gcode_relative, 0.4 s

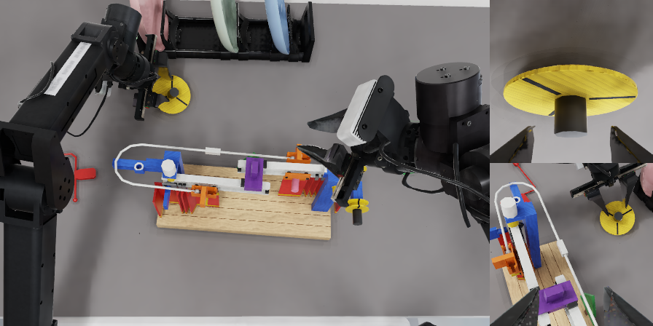R 274 -104 334, 39 72 -57, 90 -44 4, 36. L 529 138 60, 25 -40 -88, 94 -11 32, 41. Camera -5 9 853, 42 -4 -91, 0 -100 4

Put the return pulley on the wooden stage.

T2 G91 G1 X2.7 Y-4.8 Z-11.0 A0.0 B0.0 C0.0 S40.4
